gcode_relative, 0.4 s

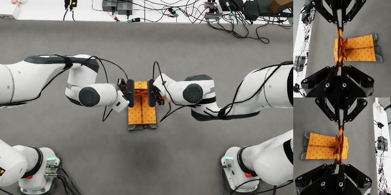R 337 -66 183, 41 30 -86, 89 6 45, 13. L 336 81 182, 44 -28 -85, -89 -4 -45, 12. Camera -49 4 1023, 39 -3 -92, -1 -100 3

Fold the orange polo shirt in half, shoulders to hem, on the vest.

T1 G91 G1 X-26.5 Y-1.0 Z-40.9 A-0.2 B-0.1 C-0.1 S0.2
T2 G91 G1 X-26.8 Y-0.3 Z-40.8 A0.3 B-0.1 C0.1 S0.0
